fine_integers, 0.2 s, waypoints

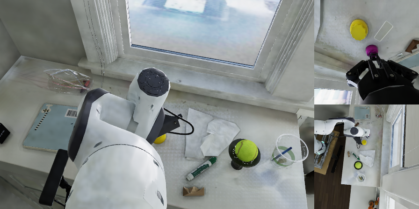R 517 280 59, 23 34 -91, -83 56 0, 23. Camera 124 8 761, 54 25 -80, 44 -90 1
51659,28031,5948,-12993,24289,2795,2300

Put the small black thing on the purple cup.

52380,28753,5565,-12723,24299,2798,0
